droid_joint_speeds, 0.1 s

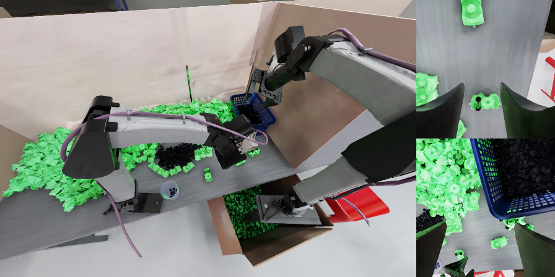R joints 14 93 97 -58 -5 27, 372 -188 257, 55 22 -80, -10 -94 -33, 87. L joints -66 107 81 -42 2 3, 157 -65 95, 12 -37 -92, -94 -34 1, 47. Camera -75 -1 569, 61 3 -79, 3 -100 -2

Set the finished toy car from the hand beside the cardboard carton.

[0.00, 0.00, 0.00, 0.00, 0.00, 0.00, 0.00, 0.00, 0.57, 0.73, -0.17, -0.04, -0.14, 0.39]
